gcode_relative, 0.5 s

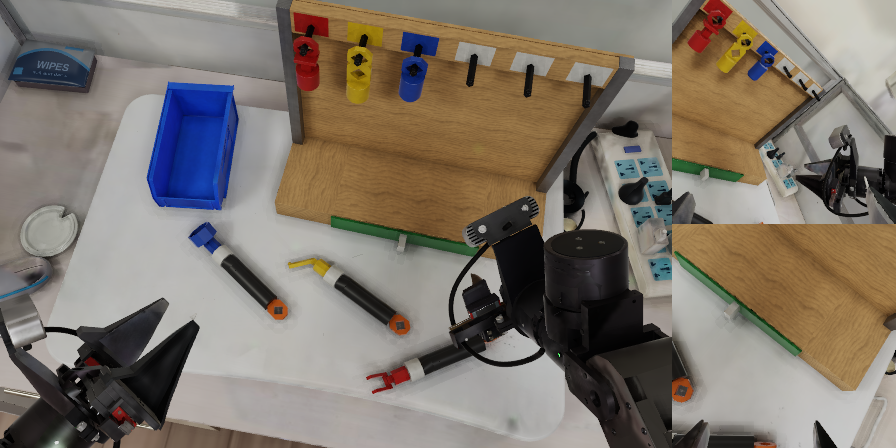R 369 -134 205, 60 28 -75, 56 -81 14, 50. L 219 164 324, 87 -49 -1, -32 -58 75, 88. Camera 120 1 817, 40 8 -91, 19 -98 0

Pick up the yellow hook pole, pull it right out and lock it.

T1 G91 G1 X22.4 Y63.1 Z-28.6 A-4.5 B9.0 C9.0 S49.7
T2 G91 G1 X-17.5 Y-30.5 Z44.6 A-9.3 B3.4 C-7.1 S87.8
